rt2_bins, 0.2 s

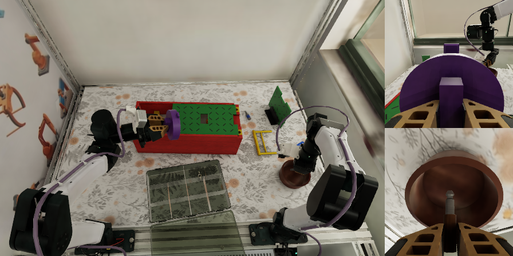R 207 -414 95, -10 -10 -99, 87 -49 -4, 11. L 305 81 274, 19 -98 2, -98 -19 -5, 18. Camera -102 16 879, 54 -3 -84, -5 -100 1

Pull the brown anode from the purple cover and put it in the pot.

0 127 127 121 127 129 128 255 128 128 128 128 128 128 255
